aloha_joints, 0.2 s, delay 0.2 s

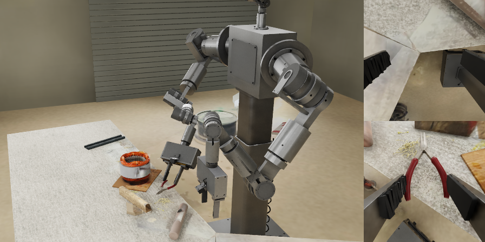R joints 143 -105 -146 -49 9 61 34, 447 175 42, 55 44 -71, 62 -79 -2, 52. L joints 56 74 -87 -107 -14 141 -21, 413 527 108, 1 -2 -100, -1 -100 2, 96. Camera 937 1679 897, -32 -88 -34, -94 34 0
[0.979, 1.289, -1.518, -1.869, -0.244, 2.470, -0.367, 1.00, 2.492, -1.835, -2.544, -0.859, 0.162, 1.069, 0.594, 0.54]

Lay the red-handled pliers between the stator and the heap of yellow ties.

[0.979, 1.289, -1.518, -1.869, -0.244, 2.470, -0.367, 1.00, 2.531, -1.855, -2.619, -0.750, 0.190, 0.994, 0.651, 0.48]
